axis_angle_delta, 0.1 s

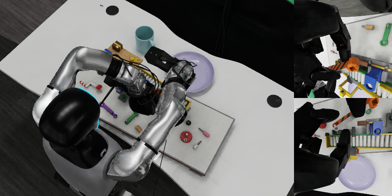R 347 -36 207, -60 30 -74, 79 31 -52, 26, tips -9 68 131, -8 104 129, -48 45 62. L 323 -4 194, 86 -9 -50, 51 8 86, 22, tips 6 -74 130, 7 -100 129, -40 -46 63. Camera -286 -384 1383, 42 27 -86, 55 -84 0

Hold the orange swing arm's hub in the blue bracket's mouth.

right position: -0.4 0.3 -0.5; rotation: 0.45 0.89 -0.02 1.1; gripper: 1.5; thumb: 0.0 0.2 0.0; index: 0.0 0.0 0.0
left position: 0.0 0.0 0.0; rotation: -0.77 0.22 -0.60 0.1; gripper: 0.0; index: 0.0 0.0 0.0
